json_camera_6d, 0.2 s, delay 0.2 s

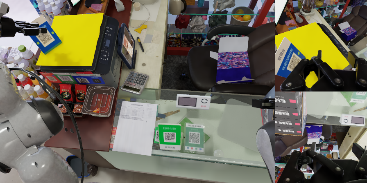R 464 38 745, 14 -2 99, -99 -1 14, 89. L -422 -278 922, 66 -20 73, 73 43 -53, 66. Camera 1104, -11 -48 -87
{"right": {"position": [0.464, 0.038, 0.745], "rotation": [-0.004, 1.000, 0.019, -0.990, -0.007, 0.143], "gripper": 0.089}, "left": {"position": [-0.422, -0.278, 0.922], "rotation": [0.209, -0.878, -0.431, 0.726, 0.435, -0.533], "gripper": 0.066}}

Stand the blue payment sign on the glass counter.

{"right": {"position": [0.464, 0.038, 0.745], "rotation": [-0.004, 1.000, 0.019, -0.990, -0.007, 0.143], "gripper": 0.089}, "left": {"position": [-0.553, -0.304, 0.975], "rotation": [-0.081, -0.903, -0.422, 0.744, 0.227, -0.628], "gripper": 0.066}}
